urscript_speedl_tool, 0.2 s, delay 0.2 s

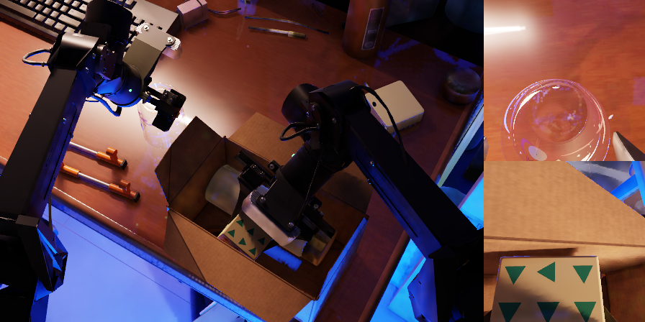R 0 771 350, -63 66 -41, -74 -34 58, 57. L -158 778 583, 27 89 38, 83 -1 -56, 87. Camera 874, -1 86 52, 100 2 0

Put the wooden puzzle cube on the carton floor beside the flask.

speedl(in_tool([-0.033, -0.012, 0.043, 0.22, -0.23, 0.17]), a=5) # right
rq_move(191) # right
speedl(in_tool([0.003, 0.005, 0.003, 0.00, 0.00, 0.00]), a=5) # left
rq_move(13) # left
